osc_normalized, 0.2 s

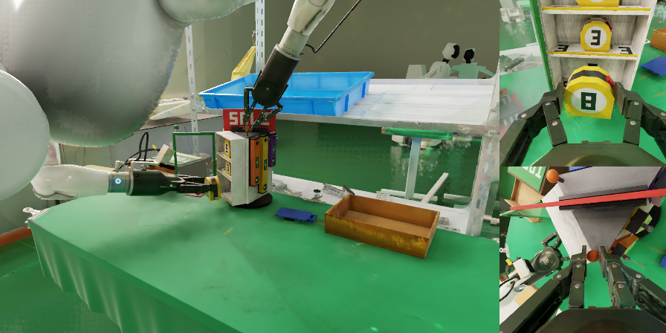R 400 -32 254, 4 51 -86, 38 -80 -46, 16. L 348 76 77, 86 -47 -19, -48 -88 1, 64. Camera -435 -534 422, 82 49 -28, 51 -86 0

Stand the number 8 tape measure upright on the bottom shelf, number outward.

[0.000, 0.000, 0.000, 0.000, 0.000, 0.000, 0.69, 0.020, -0.024, -0.024, 0.023, 0.000, 0.015, -0.05]
